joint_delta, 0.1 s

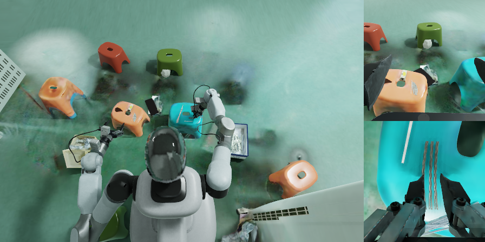R joints 7 74 -47 22 3 10 -72, 626 -172 238, -5 34 -94, 99 15 0, 18. L joints 102 -57 -72 -134 -49 27 17, 418 337 577, 93 -25 -26, -25 -97 1, 92. Camera -157 -40 1678, 46 -2 -89, -2 -100 1

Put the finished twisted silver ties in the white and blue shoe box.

R500500500500500500500488
